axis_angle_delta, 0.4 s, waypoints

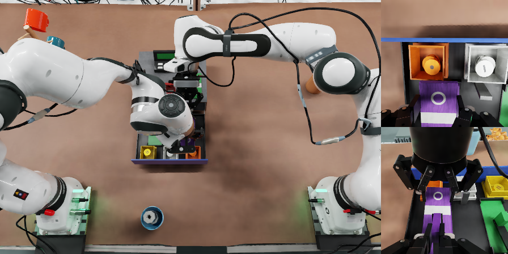R 301 43 125, -70 0 -72, 1 100 -1, 13. L 214 41 83, 5 -10 -99, 0 100 -10, 54. Camera -99 22 1033, 36 1 -93, 0 -100 -1

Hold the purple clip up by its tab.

right position: 0.1 0.0 0.0; rotation: 0.83 0.51 -0.24 0.3; gripper: 0.0
left position: 0.0 0.2 0.1; rotation: 0.88 -0.47 -0.08 0.9; gripper: 1.4
